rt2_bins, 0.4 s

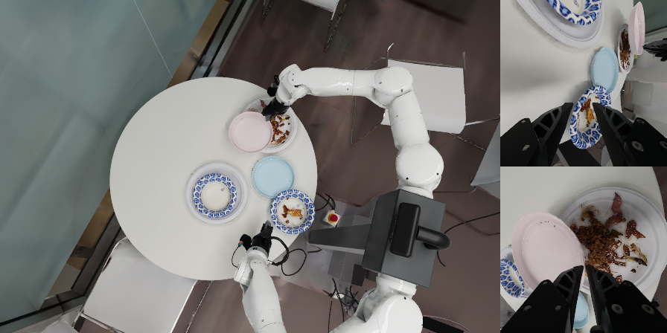R 471 -360 99, 23 27 -93, -61 -71 -36, 2. L 354 61 92, -1 -66 -75, -11 -75 66, 30. Camera 396 123 1346, 7 -21 -98, -95 -31 0

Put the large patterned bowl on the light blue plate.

0 128 128 128 128 128 128 255 97 150 126 102 133 147 148
